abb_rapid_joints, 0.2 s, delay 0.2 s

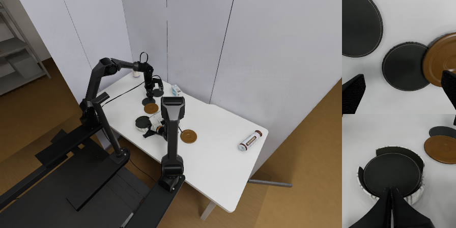R joints 35 118 -25 -41 -61 -4, 184 11 48, 13 86 -49, 99 -15 0, 0. L joints -16 122 -92 3 61 25, 410 190 63, 0 2 -100, -69 -72 -1, 99. Camera -265 -489 890, 54 39 -74, 59 -81 0
T_ROB_R: MoveAbsJ [35.3,117.6,-24.8,-40.6,-60.6,-3.7], vmax, fine, tool0;
T_ROB_R: g_MoveTo 0.0;
T_ROB_L: MoveAbsJ [-16.4,121.9,-91.7,3.3,61.3,25.2], vmax, fine, tool0;
T_ROB_L: g_MoveTo 98.9;

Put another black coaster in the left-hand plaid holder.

T_ROB_L: MoveAbsJ [-12.9,127.5,-101.2,2.1,65.0,11.7], vmax, fine, tool0;
T_ROB_L: g_MoveTo 99.8;
